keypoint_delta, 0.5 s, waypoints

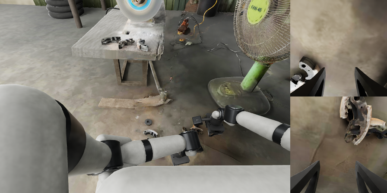R 348 684 404, 0 100 0, 4 0 100, 52. L 146 704 261, 0 100 0, 21 0 -98, 42. Base. Camera 775, 0 72 69, 100 0 0

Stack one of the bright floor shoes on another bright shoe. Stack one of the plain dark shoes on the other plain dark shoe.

R500500500500501495500500504 L500500500501500495499500504 B525505494
